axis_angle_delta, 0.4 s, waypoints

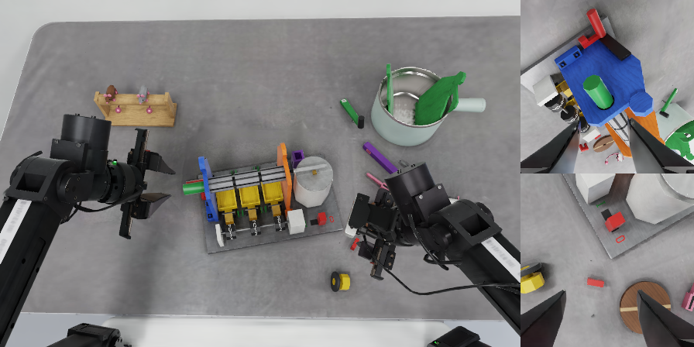R 222 -166 127, 23 31 -92, 93 -34 12, 52. L 278 189 204, 34 -43 -84, 87 -19 45, 33. Camera -1 2 866, 41 4 -91, 2 -100 -3

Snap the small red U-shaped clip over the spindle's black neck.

right position: -1.0 -2.0 -6.0; rotation: 0.11 0.55 -0.83 11.4; gripper: 5.2
left position: -1.1 3.0 0.0; rotation: 0.74 -0.31 -0.59 14.9; gripper: 3.4
